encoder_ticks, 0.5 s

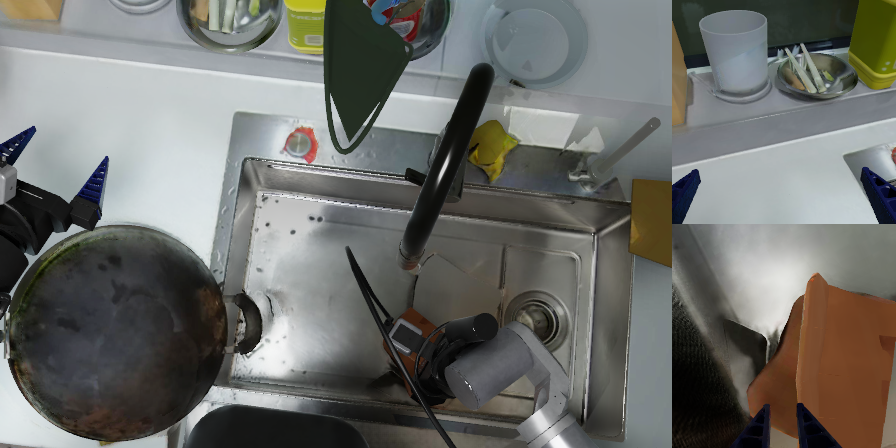R joints -12 -51 35 -113 -53 72 -113, 229 -196 75, 0 31 -95, 89 -43 -15, 19. L joints 10 42 27 -135 59 49 92, 436 314 424, 92 -27 -29, -27 -96 2, 103. Camera 166 -64 1448, 20 2 -98, 12 -99 0
1909,1468,2442,768,1441,2873,761,19,2159,2524,2361,507,2720,2607,3093,103

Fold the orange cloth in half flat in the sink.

1877,1479,2440,839,1338,2901,713,20,2159,2524,2361,507,2720,2607,3093,103
